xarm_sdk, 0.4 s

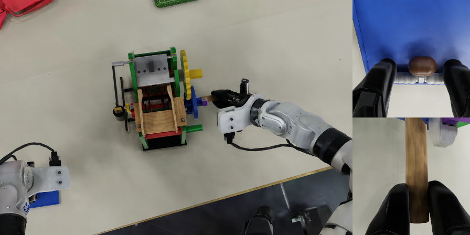R 368 -124 42, 62 56 -55, 70 -9 70, 13. L 287 319 17, 3 17 -99, -99 14 -1, 31. Camera 149 32 835, 24 -7 -97, -27 -96 0
right.set_servo_cartesian([367.5, -124.0, 41.8, 127.9, -26.9, 112.8])
right.set_gripper_position(140)
left.set_servo_cartesian([287.1, 319.5, 17.2, -179.7, 9.8, -97.8])
left.set_gripper_position(322)

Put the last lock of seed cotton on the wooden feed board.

right.set_servo_cartesian([367.3, -124.0, 41.7, 128.0, -26.9, 112.8])
right.set_gripper_position(0)
left.set_servo_cartesian([287.1, 318.5, 17.2, -179.7, 9.7, -97.9])
left.set_gripper_position(235)
